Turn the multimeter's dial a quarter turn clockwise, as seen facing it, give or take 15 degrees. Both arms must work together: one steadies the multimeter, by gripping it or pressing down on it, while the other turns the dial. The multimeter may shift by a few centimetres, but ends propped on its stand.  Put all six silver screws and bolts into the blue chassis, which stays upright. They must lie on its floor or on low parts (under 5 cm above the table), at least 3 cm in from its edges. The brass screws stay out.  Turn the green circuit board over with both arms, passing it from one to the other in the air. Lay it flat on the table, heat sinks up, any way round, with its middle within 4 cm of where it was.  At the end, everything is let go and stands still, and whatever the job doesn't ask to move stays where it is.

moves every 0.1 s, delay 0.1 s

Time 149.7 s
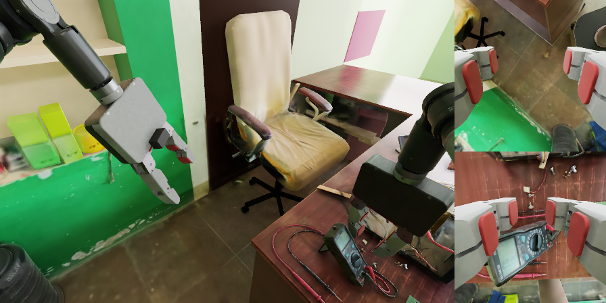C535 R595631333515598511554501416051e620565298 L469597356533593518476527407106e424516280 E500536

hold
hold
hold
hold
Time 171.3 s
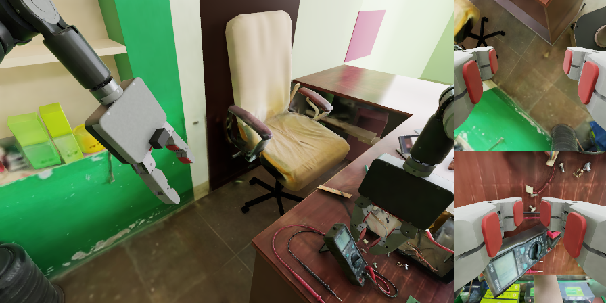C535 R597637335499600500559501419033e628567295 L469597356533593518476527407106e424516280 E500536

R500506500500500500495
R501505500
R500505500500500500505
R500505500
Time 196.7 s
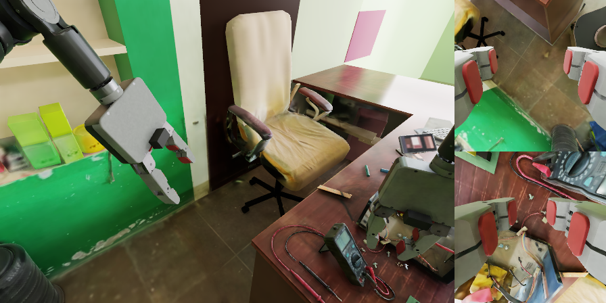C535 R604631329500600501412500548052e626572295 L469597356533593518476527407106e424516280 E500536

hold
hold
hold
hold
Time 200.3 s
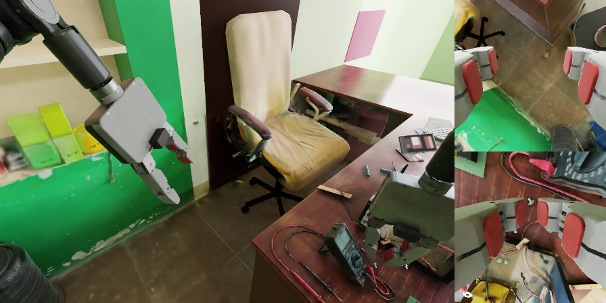C535 R603642328500600500416500554023e628579292 L469597356533593518476527407106e424516280 E500536

R500503500500500500505
R501503500
R500503500
R500503500
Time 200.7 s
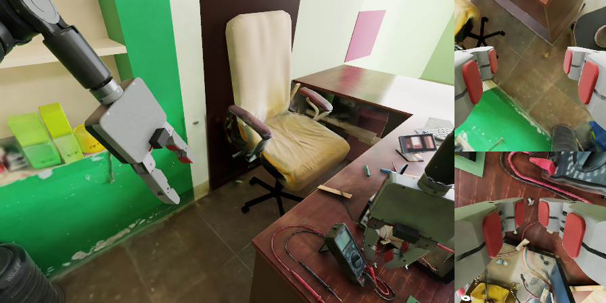C535 R604643328500600500416500554025e628580292 L469597356533593518476527407106e424516280 E500536

R500503500
R500503500
R500502500
hold
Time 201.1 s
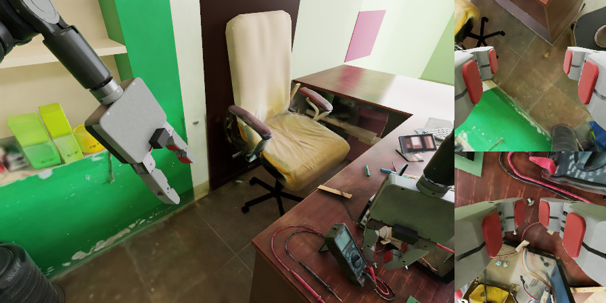C535 R603644328500600500416500554027e628580291 L469597356533593518476527407106e424516280 E500536

hold
hold
hold
hold
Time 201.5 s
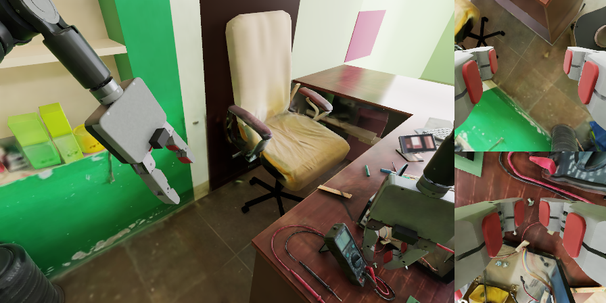C535 R603644328500600500416500554029e628580291 L469597356533593518476527407106e424516280 E500536

hold
hold
R500500500500500500505
hold
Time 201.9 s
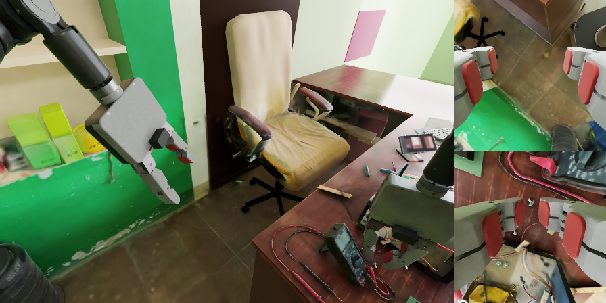C535 R603644328500600500416500554028e628581291 L469597356533593518476527407106e424516280 E500536

hold
R501504500
R502507500
R501508500
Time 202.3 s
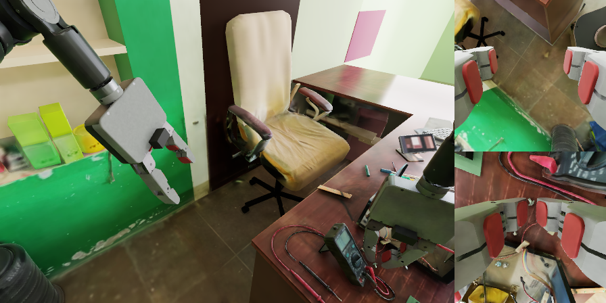C535 R604645328500600500416500554025e629581291 L469597356533593518476527407106e424516280 E500536

R500509500
R500507500
R500505500
R500506500
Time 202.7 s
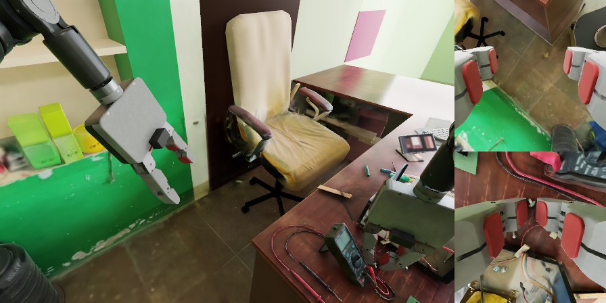C535 R604648329500600500416500554023e629583290 L469597356533593518476527407106e424516280 E500536

R500506499
R500504499500500500483
R502504500500500500484
R500502500500500500507
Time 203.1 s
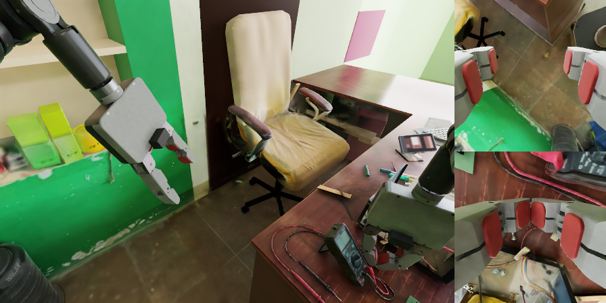C535 R604650329500600501416500554009e629584290 L469597356533593518476527407106e424516280 E500536

R500502500
R500502500
R500502499500500500505
R500496500
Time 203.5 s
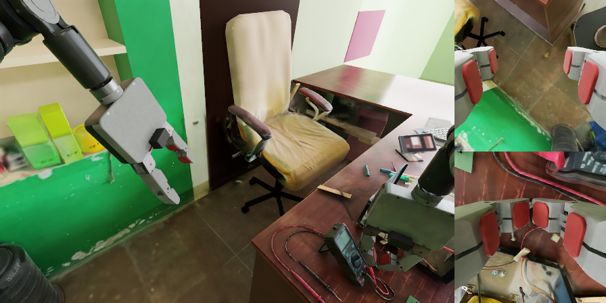C535 R604650329500600501416499554007e630584289 L469597356533593518476527407106e424516280 E500536

R500491500
R500480501
R501471503
R500468504
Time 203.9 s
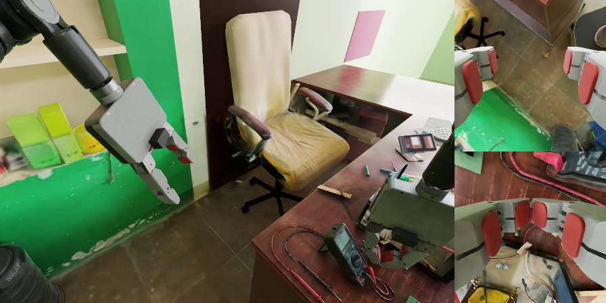C535 R605645329501600500416500554008e629581291 L469597356533593518476527407106e424516280 E500536

R500468502
R502481502500492499500
R503494502500484498500
R504498501500482497500
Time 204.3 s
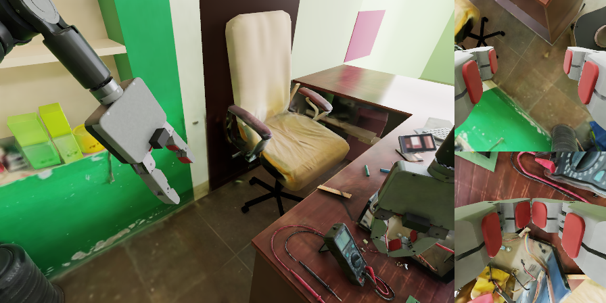C535 R605634329501600500411501546008e628573294 L469597356533593518476527407106e424516280 E500536

R504499502500482496500
R504499502499482496500
R504499501499482497500
R504499502500483497500
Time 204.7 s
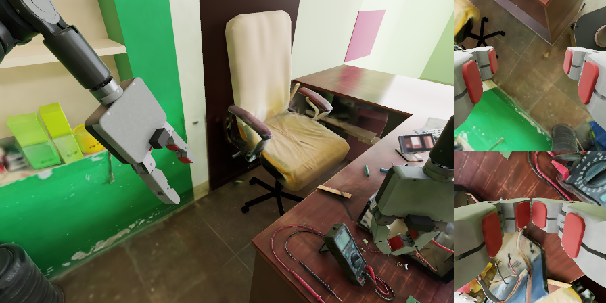C535 R607634330507600501402506519008e627571295 L469597356533593518476527407106e424516280 E500536

R505499502500482497500
R505499501499482497500
R504499501499482496500
R504499501500482496500
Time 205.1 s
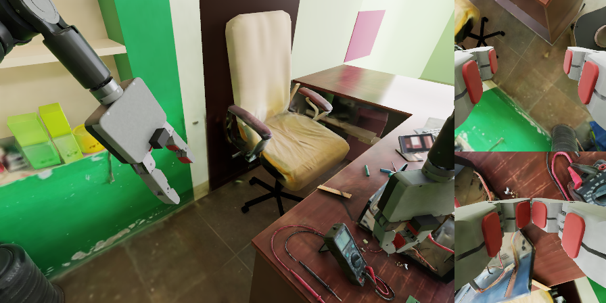C535 R609634330511599502401511491008e628570295 L469597356533593518476527407106e424516280 E500536

R504499502500482497500
R504499502499482497500
R505499501500482497500
R504499501500483497500
